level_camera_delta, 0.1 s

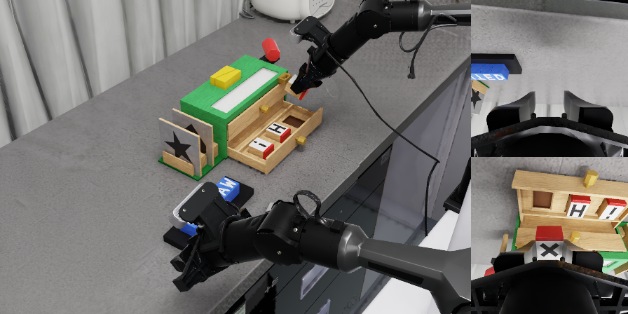R 141 676 1083, -51 81 28, -48 -1 -87, 34. L -72 688 611, -61 67 43, -56 2 -83, 39. Camera 806, 0 63 78, 100 0 0

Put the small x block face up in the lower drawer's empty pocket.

R507534508490507482466 L497502500499501501501
